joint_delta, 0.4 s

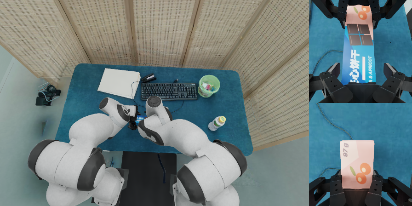R joints 33 4 1 -144 0 148 76, 389 10 108, 0 0 -100, -100 -6 0, 47. L joints -13 -3 1 -156 -60 145 82, 378 106 104, 2 -51 -86, -100 -5 1, 85. Camera 65 -10 1181, 39 2 -92, 10 -99 2

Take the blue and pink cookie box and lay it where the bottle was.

R500500500500500500500499 L495511495508489514505462
